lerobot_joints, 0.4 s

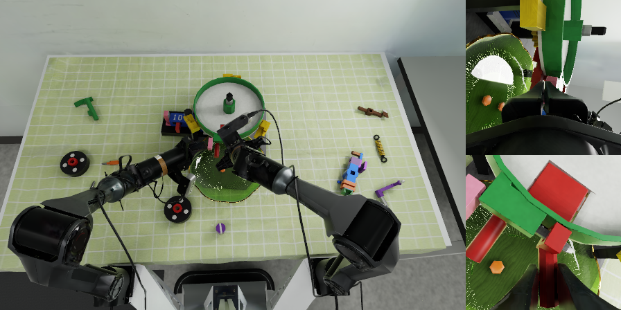R joints 48 99 -69 -33 42 36, 339 -45 133, 53 5 -85, 46 -86 23, 14. L joints -16 98 -38 54 -46 59, 350 53 139, 55 -76 -35, 20 -28 94, 0. Camera -3 1 868, 41 -4 -91, -4 -100 3
{"right_j1.pos": 47.6, "right_j2.pos": 99.0, "right_j3.pos": -69.3, "right_j4.pos": -32.6, "right_j5.pos": 42.2, "right_j6.pos": 36.3, "right_grip.pos": 14, "left_j1.pos": -15.8, "left_j2.pos": 97.9, "left_j3.pos": -38.3, "left_j4.pos": 53.9, "left_j5.pos": -46.0, "left_j6.pos": 59.2, "left_grip.pos": 0}

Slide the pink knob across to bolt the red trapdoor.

{"right_j1.pos": 47.6, "right_j2.pos": 99.0, "right_j3.pos": -69.3, "right_j4.pos": -32.6, "right_j5.pos": 42.2, "right_j6.pos": 36.3, "right_grip.pos": 0, "left_j1.pos": -12.5, "left_j2.pos": 95.1, "left_j3.pos": -35.8, "left_j4.pos": 57.8, "left_j5.pos": -47.0, "left_j6.pos": 56.9, "left_grip.pos": 0}
